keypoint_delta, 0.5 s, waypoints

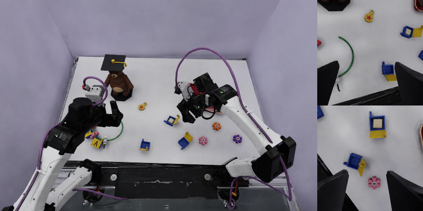R 133 760 411, -49 84 24, 55 8 83, 56. L -194 698 379, 32 54 78, 94 -24 -22, 87. Camera 949, 0 86 52, 100 0 0

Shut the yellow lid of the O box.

R492618519457456523450444538 L500500500
